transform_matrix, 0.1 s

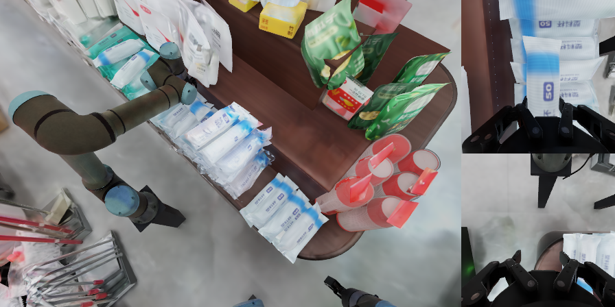R 352 -428 240, 0 0 -100, 0 100 0, 88. L 525 612 245, -1 0 -100, -100 2 1, 67. Camera 236 -54 1188, 22 29 -93, 71 -71 -5
right matrix: -1.000 -0.004 -0.004 0.352 -0.004 1.000 0.002 -0.428 0.004 0.002 -1.000 0.240; gripper: 0.088
left matrix: -0.025 -1.000 -0.006 0.525 -1.000 0.025 -0.002 0.612 0.002 0.006 -1.000 0.245; gripper: 0.067

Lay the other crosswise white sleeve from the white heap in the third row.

left matrix: 0.036 -0.999 -0.003 0.527 -0.999 -0.036 -0.002 0.610 0.002 0.003 -1.000 0.261; gripper: 0.027
